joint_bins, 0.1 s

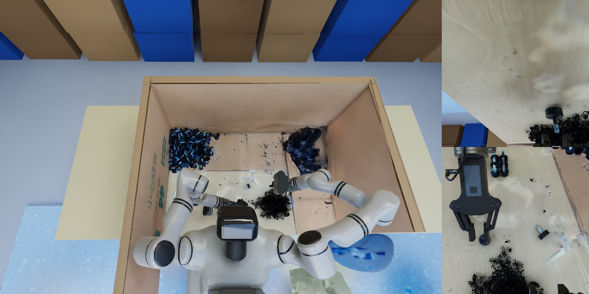R joints 32 53 -145 -104 -84 -44 130, 257 -225 111, 5 34 -94, 99 -14 0, 31. L joints -91 -121 53 -76 71 60 186, 165 -106 47, -11 -80 -59, 99 -14 0, 21. Camera 40 57 1237, 37 -2 -93, -1 -100 2

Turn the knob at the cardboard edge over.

128 128 128 128 128 128 128 132 128 128 128 128 128 128 128 87
